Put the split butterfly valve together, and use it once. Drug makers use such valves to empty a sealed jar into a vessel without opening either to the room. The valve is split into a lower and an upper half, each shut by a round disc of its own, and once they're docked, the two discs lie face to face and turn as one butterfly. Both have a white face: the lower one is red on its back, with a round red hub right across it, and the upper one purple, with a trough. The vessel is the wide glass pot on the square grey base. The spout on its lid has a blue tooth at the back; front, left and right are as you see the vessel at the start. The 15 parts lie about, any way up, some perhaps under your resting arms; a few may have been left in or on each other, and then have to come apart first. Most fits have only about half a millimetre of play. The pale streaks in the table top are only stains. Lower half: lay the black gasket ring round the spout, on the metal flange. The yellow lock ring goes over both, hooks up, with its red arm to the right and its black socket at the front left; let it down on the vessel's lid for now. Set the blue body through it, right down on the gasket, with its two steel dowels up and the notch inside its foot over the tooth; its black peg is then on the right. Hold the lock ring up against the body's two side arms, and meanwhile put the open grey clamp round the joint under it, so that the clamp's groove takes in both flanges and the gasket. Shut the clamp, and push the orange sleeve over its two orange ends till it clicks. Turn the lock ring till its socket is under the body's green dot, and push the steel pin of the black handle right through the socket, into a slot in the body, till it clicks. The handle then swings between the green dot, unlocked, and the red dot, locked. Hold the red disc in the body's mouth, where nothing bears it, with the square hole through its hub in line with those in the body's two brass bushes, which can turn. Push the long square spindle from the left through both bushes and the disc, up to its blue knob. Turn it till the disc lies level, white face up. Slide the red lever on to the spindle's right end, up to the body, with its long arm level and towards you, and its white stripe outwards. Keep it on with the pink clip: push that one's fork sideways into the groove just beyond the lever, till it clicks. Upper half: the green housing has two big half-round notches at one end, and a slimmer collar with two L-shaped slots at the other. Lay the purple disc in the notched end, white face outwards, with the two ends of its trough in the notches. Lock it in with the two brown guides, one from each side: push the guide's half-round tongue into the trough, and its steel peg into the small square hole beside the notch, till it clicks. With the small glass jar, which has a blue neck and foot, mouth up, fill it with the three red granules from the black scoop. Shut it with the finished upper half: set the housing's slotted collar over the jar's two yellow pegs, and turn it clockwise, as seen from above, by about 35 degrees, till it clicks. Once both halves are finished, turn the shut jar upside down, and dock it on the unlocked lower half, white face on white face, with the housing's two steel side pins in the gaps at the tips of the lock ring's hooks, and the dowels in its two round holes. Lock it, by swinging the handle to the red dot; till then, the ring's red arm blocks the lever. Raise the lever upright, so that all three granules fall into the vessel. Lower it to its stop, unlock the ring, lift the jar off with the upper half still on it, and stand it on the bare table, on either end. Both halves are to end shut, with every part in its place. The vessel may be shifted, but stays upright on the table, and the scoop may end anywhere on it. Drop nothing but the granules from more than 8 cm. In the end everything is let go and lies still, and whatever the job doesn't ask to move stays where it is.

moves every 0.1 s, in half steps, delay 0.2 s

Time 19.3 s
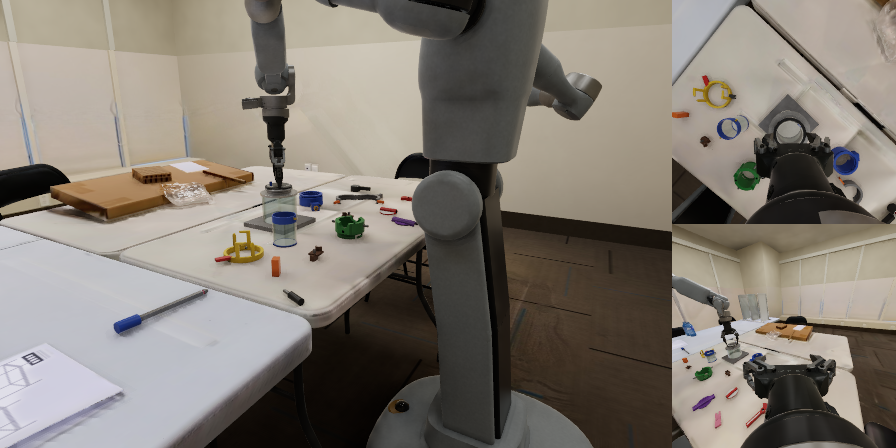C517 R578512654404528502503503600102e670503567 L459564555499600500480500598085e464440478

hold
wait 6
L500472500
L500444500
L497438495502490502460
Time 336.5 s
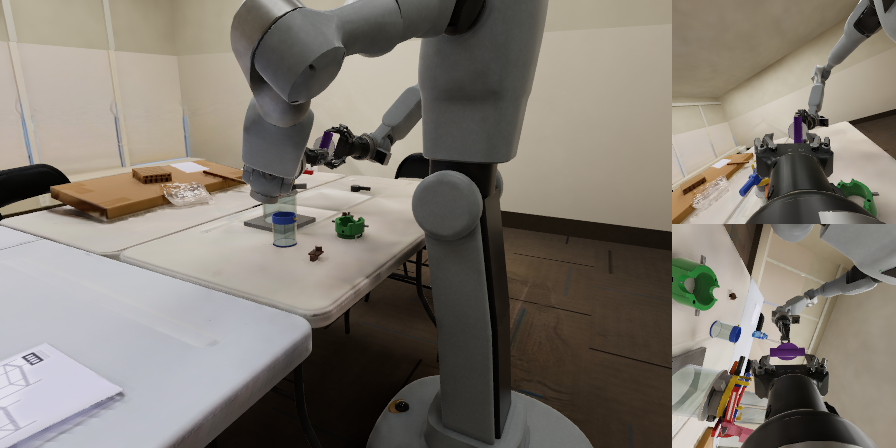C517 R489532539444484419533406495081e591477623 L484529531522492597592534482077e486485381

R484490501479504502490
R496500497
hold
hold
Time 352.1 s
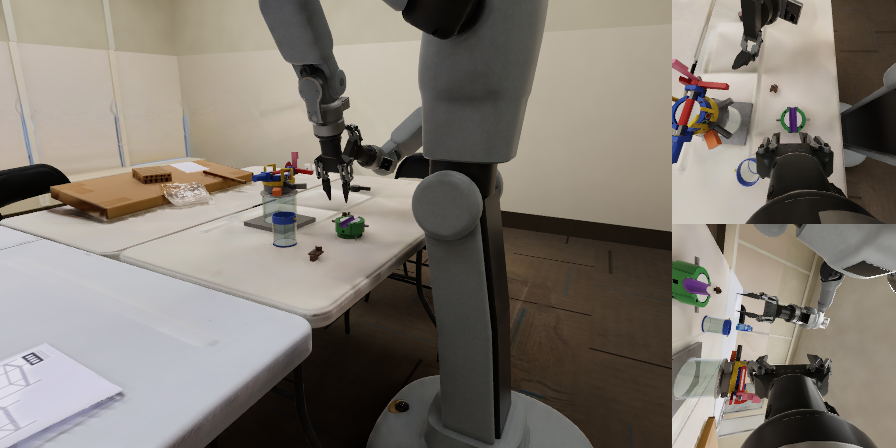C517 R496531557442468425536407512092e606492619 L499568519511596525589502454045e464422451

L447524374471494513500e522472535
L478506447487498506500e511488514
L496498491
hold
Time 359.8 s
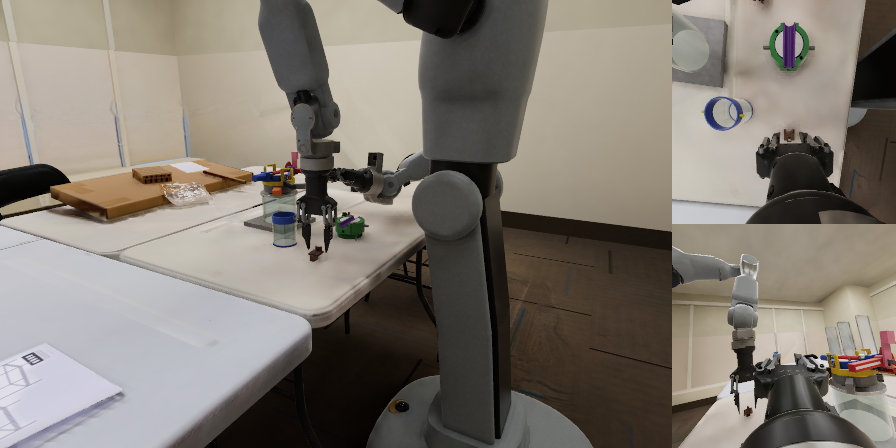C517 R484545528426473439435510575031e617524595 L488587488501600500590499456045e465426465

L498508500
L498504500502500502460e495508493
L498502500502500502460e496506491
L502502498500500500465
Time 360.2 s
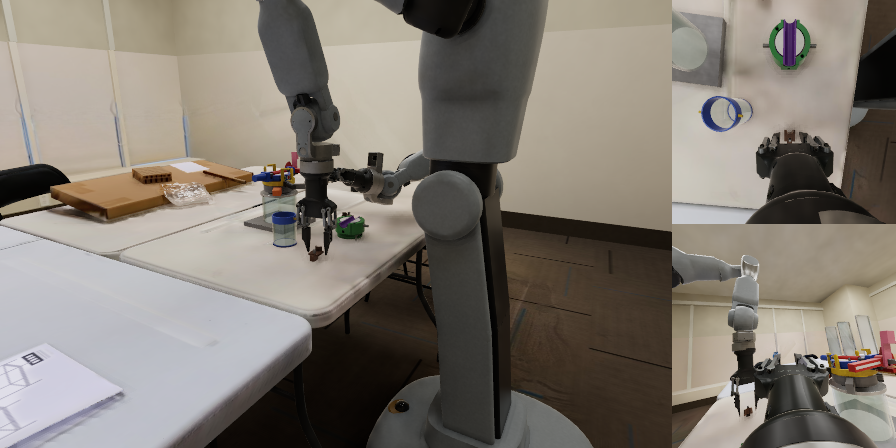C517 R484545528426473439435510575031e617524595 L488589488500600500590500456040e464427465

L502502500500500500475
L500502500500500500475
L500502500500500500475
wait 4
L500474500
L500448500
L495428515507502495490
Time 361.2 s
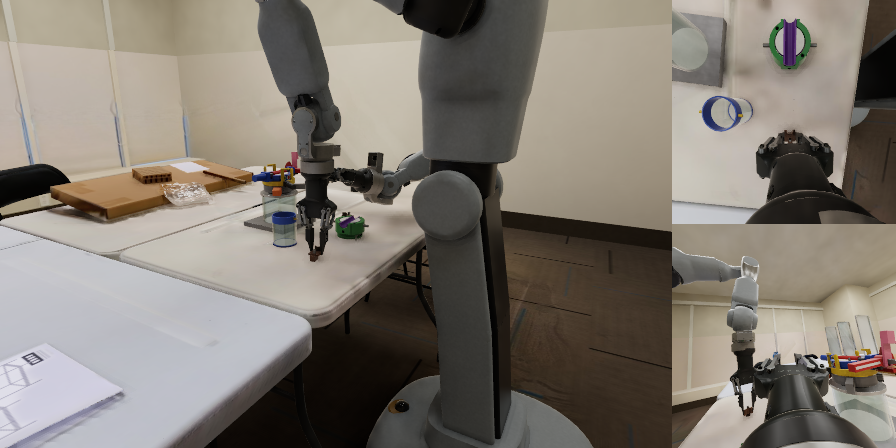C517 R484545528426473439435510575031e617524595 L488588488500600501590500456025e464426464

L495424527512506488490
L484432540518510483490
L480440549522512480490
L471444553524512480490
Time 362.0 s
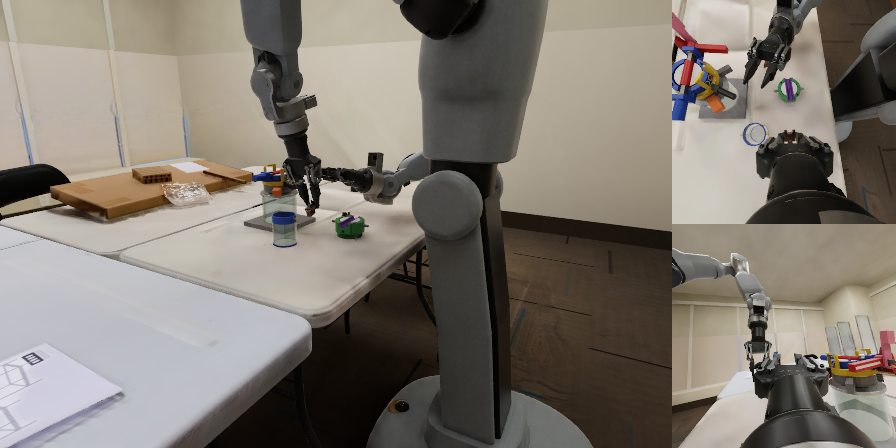C517 R484545528426473439435510575031e617524595 L486563503525595521582491443025e470411444

L468444559524512480490
L470446559524512480490
L473446556524512480490
L472444558524514480490
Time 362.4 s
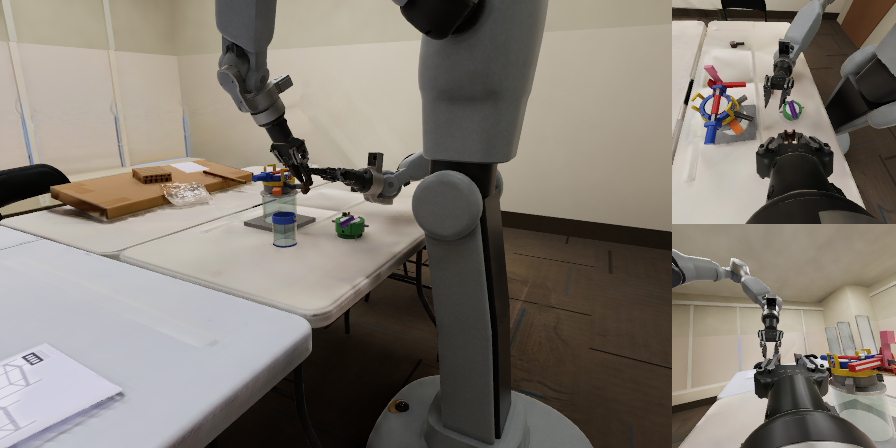C517 R484545528426473439435510575031e617524595 L482551514542585532573489433025e468414438

L472444558524514480490
L477468536514506489490
L483492513
L496500501
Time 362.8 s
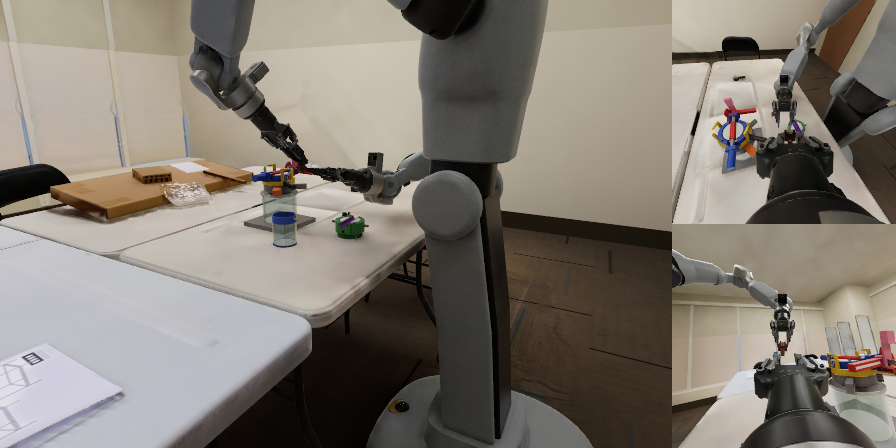C517 R484545528426473439435510575031e617524595 L479540525557572540565490424025e465420437

hold
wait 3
R488496489
R477494481498500498500
R476490479
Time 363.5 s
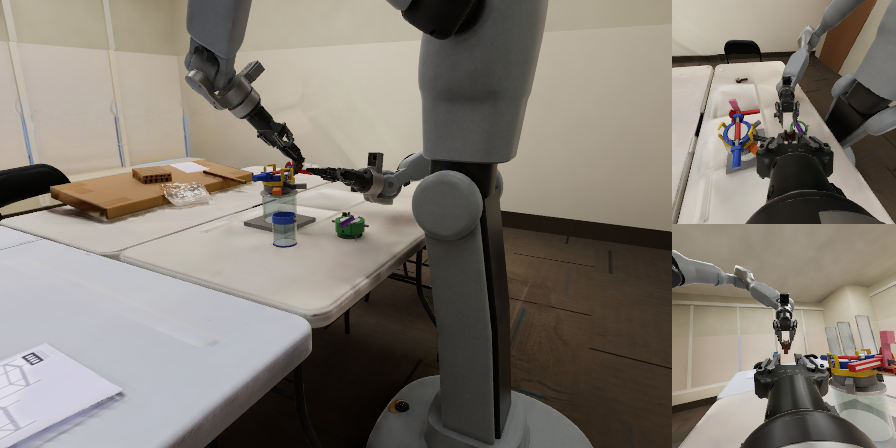C517 R484545528426474439435510575031e616525595 L478540526558571541565491424025e464421438

R481490480e497524473
R485490483e502524470
R490490490496502499500
R495494493
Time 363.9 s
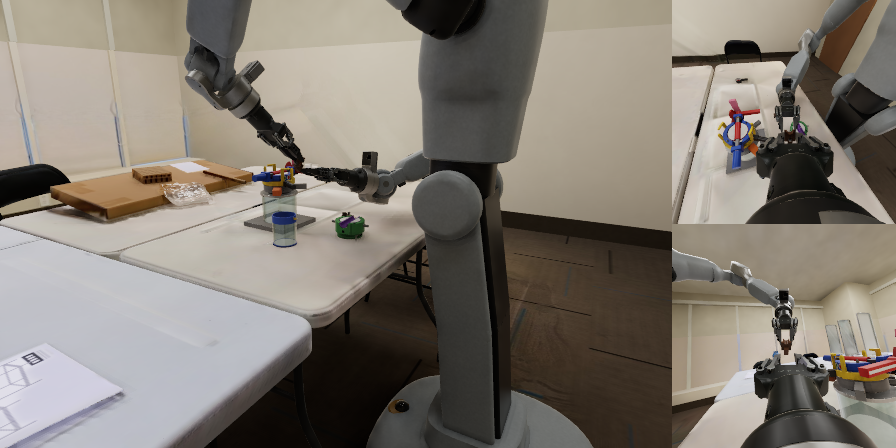C517 R479544524425474439435511575031e615527592 L478540526558571541565491424025e464421438

R495496493
R492494490e500514480
R490494490e498518477
R491492492
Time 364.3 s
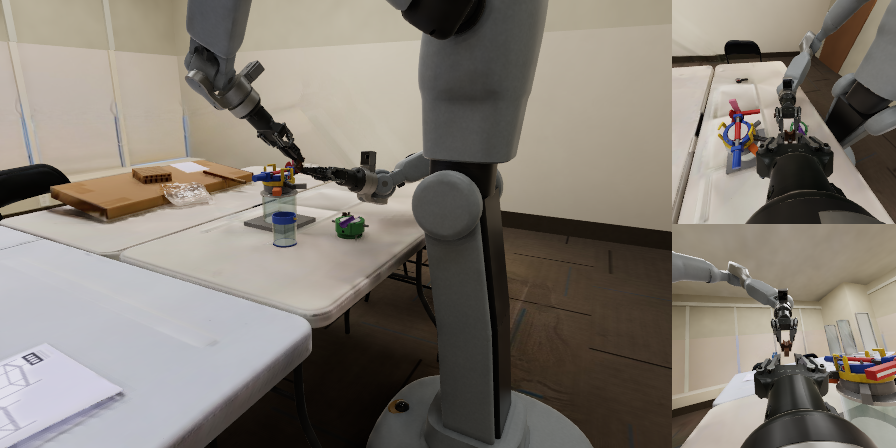C517 R478544523425474440435512575031e615529589 L478540526558571541565491424025e464421438

R497496495500498502468
R498496498500498502468
R498498502500500500480
R500496500500500500489
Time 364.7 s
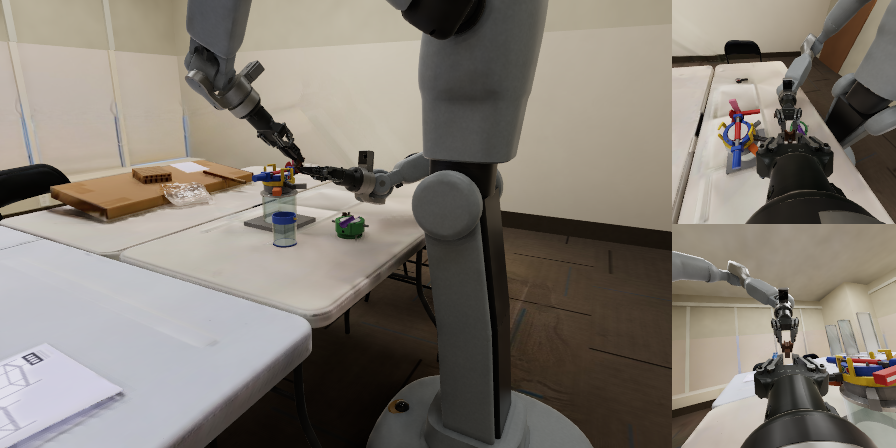C517 R476543521425474439435512575016e614532587 L478540526558571541565491424025e464421438

R500496500500500500489
R500496500500500502489
hold
hold
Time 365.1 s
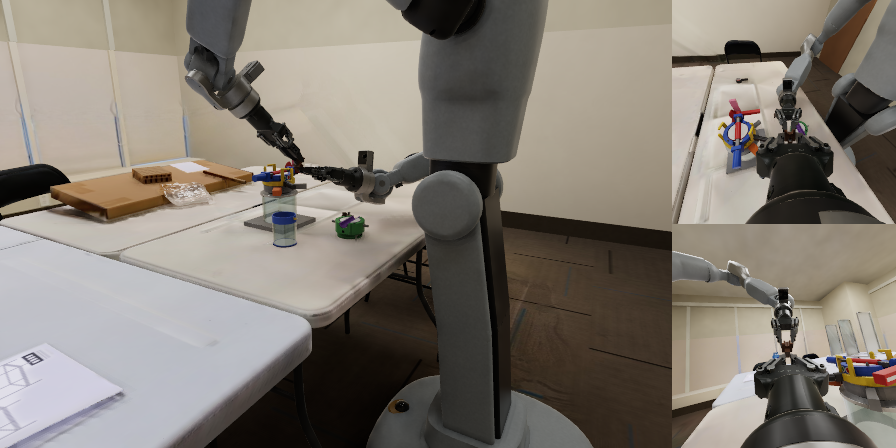C517 R476543521425474439435513575011e614532587 L477540526558571541565491424025e464421438

hold
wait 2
L500500498500500500514
L500500498500500500514
L500500500500500500512
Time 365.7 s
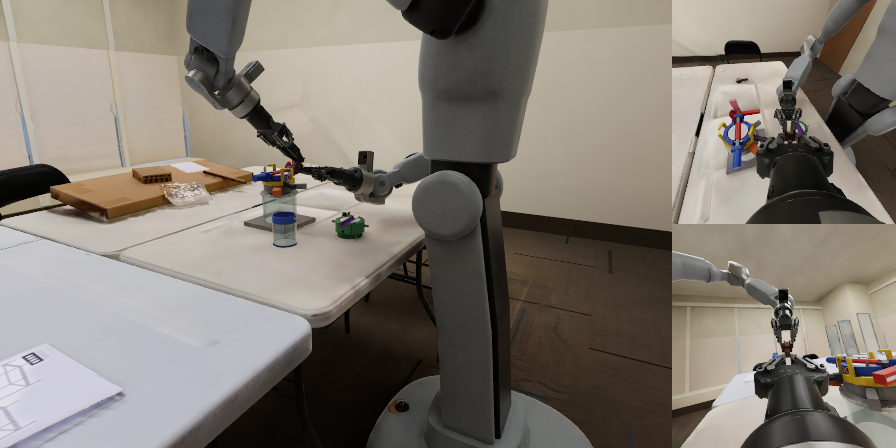C517 R476543521425473439435512575011e614532587 L477540526558571541565491424026e464422438

hold
hold
hold
hold
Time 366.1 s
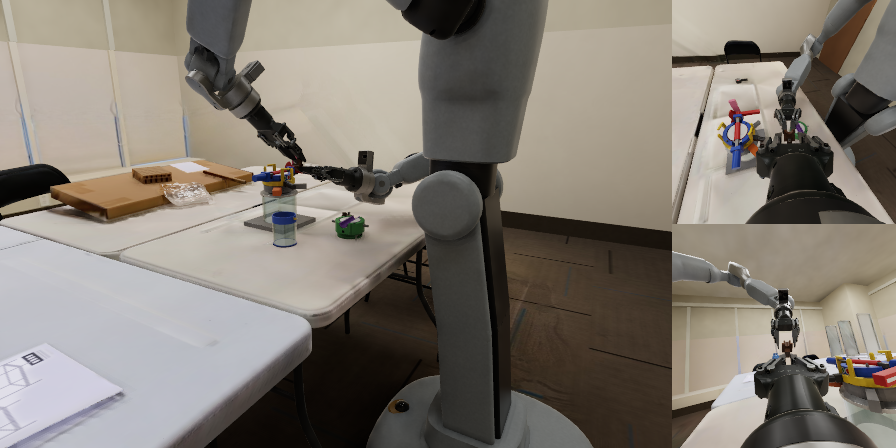C517 R476543521425473439435512575011e614531587 L478540526558571541565491424038e464422438

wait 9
R509506508502500498490
R516510513
R534528523511494494490
R548542528518490489490
R547544532521490488490e533468529
R548538528518490489490e532468525
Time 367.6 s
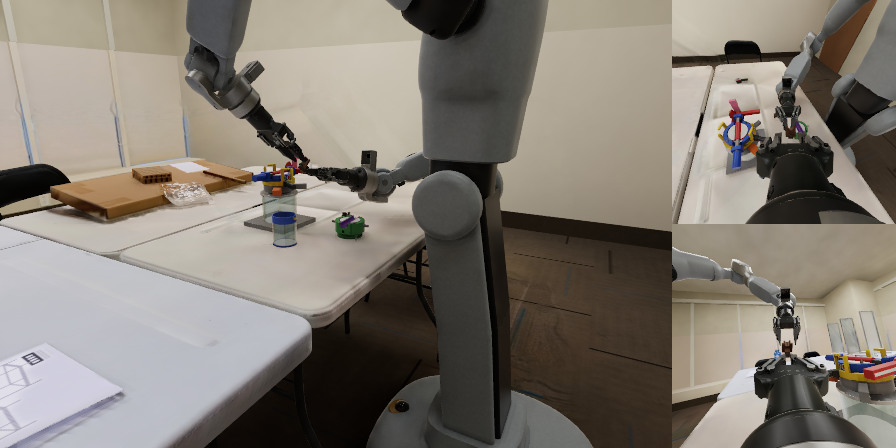C517 R481546524426478436433510573011e617529590 L478540526558571541565491424038e464422438

R551540530518490489490
R553546531519488487490
R553544533521488488490
R553542533521490488490
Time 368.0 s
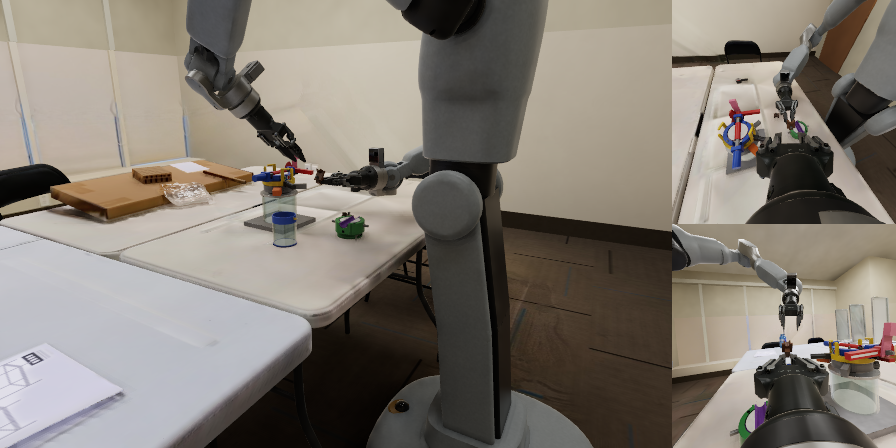C517 R491555530431494428428506569011e623521596 L478540526558571541565491424038e464422438

R553540533521490488490
R553542529521488488490
R551544530521488488490
R548542528518490489490
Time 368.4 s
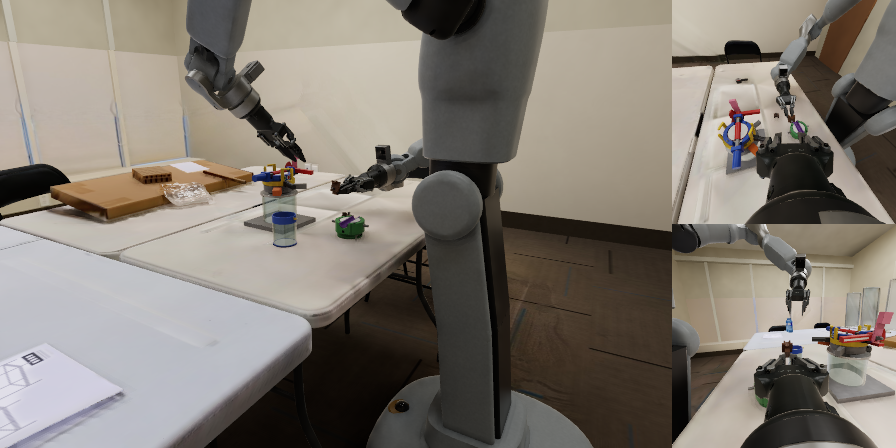C517 R502563536437510423423503564011e627513602 L478540526558571541565491424038e464422438

R546544527521488488490
R544548525521488486490
R532538523518490489490
R526536515516490491490
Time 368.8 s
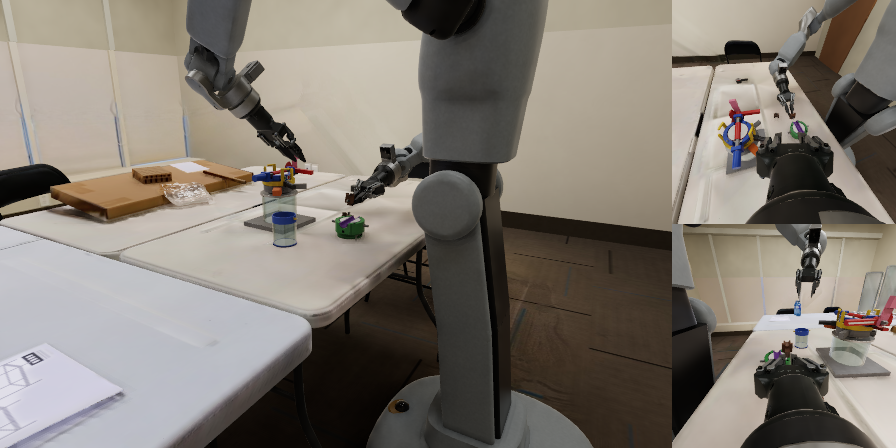C517 R512573542445527421418501557011e629507605 L478540526558571541565491424038e464422438

R518534512516492491490
R514530511514492492490
R513524507509494494490
R509522506507496495490e490492510
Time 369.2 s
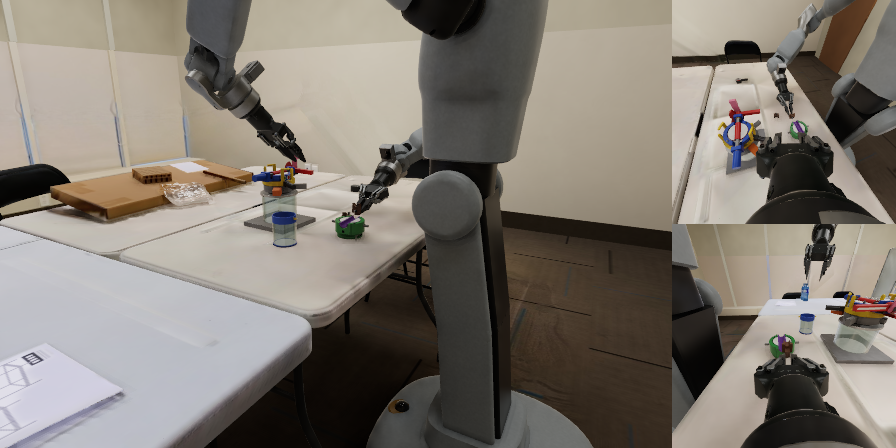C517 R517580545453540421414501551011e629505607 L478540526558571541565491424038e464422438

R506514503505498497490e492492509
R502510502505498497490
R500514498507498497490
R500514492507496497490
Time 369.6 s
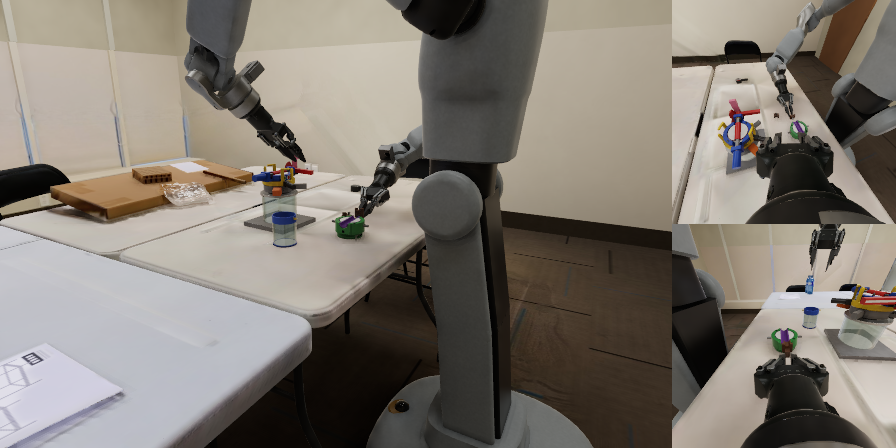C517 R518583545457545422413501549011e627504608 L478540526558571541565491424038e464422438

R498512491505496497490
R497510493505496497490
R499508496
R501502496
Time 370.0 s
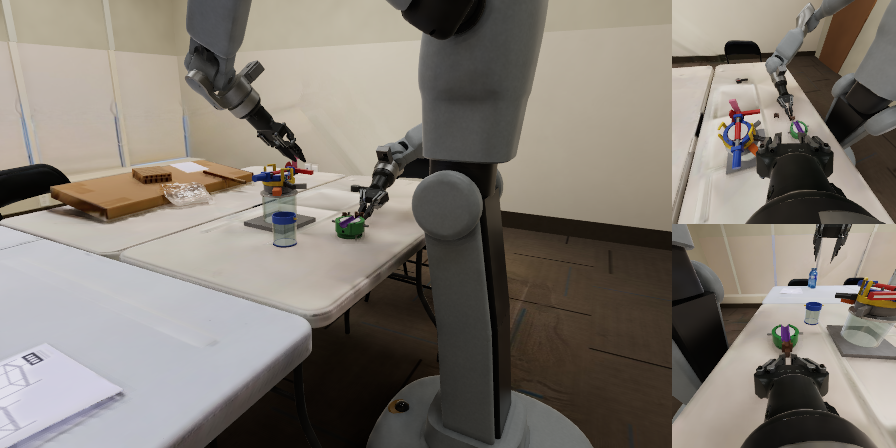C517 R518586545460549423412501547011e626505609 L478540526558571541565491424038e464422438

hold
hold
hold
hold
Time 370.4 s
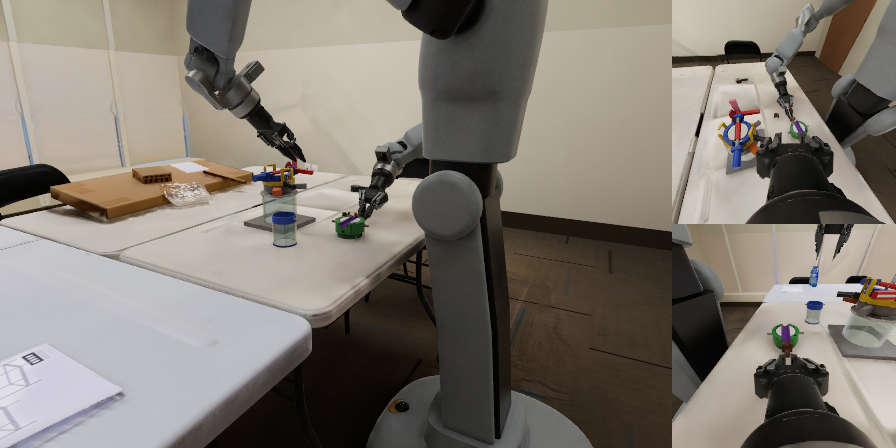C517 R518586544461550423411501546011e625505609 L478540526558571541565491424038e464421437

L489486492
L477472483
L471442482
L474422485
L483448495
L492484498
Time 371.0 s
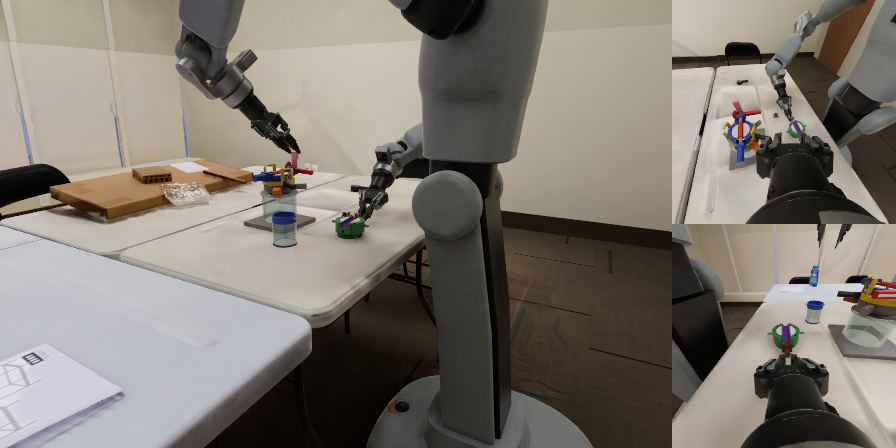C517 R518586544461550423411501546011e625505609 L474532523558570540564490424038e466419434

hold
hold
hold
L502500498500500500540
L502500498500500500540
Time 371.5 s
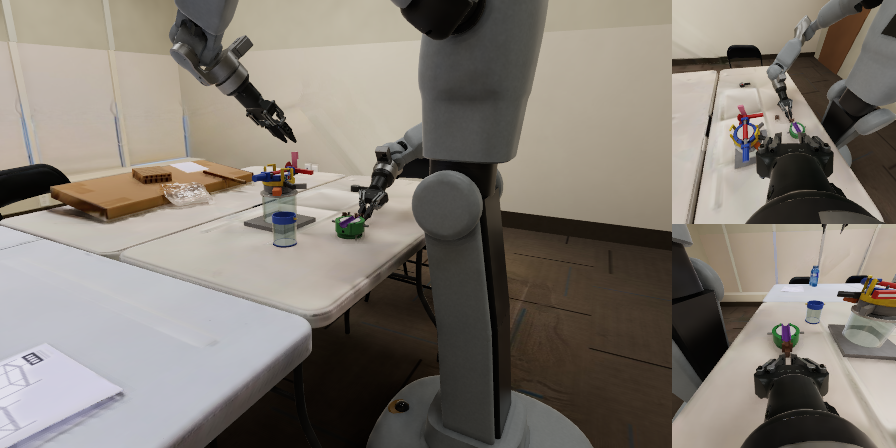C517 R518586544461550423411501546011e625505609 L472527523558571541565491424038e467417432

L500500500500500500540
L498500500500500500532
L500500500500500500520
L500502500500500500510
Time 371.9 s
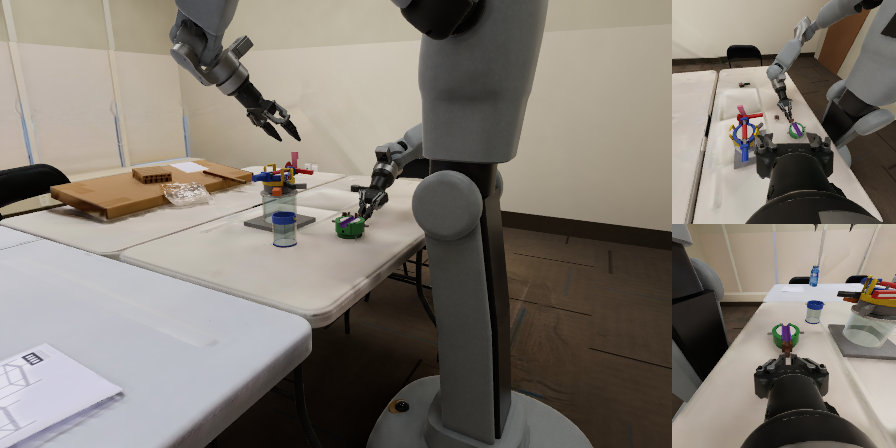C517 R518586544461550423411501546011e625505609 L473527522558571541565491424084e467417431

hold
hold
hold
hold
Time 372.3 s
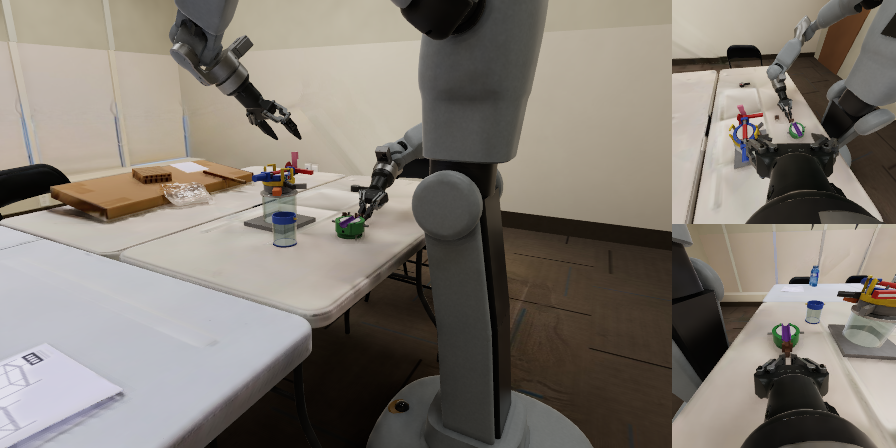C517 R518586544461550423411501546011e625505609 L473527522558571541565491424099e467417432

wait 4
L505508505498498502500e499500506
L521532518491496504500e496504522
L547566530484496507500e490510543
L572594537480498510500e484518562
L590616530477500516500e483526576
L600624520475504522500e484532582
